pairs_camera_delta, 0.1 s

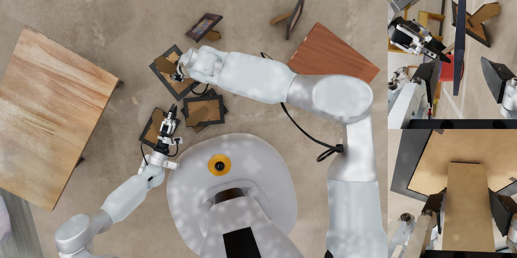R -83 -236 930, -39 -18 90, -34 94 4, 44. L -80 -89 950, 29 -96 -3, 14 1 99, 46. Camera 1162, -1 21 -98

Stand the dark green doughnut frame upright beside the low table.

R: position x=-1 y=-1 z=-1 rotation rx=+0.2 ry=-0.2 rz=+0.1 grip=-44 | L: position x=+0 y=+0 z=+0 rotation rx=+0.0 ry=-0.1 rz=+0.0 grip=+1
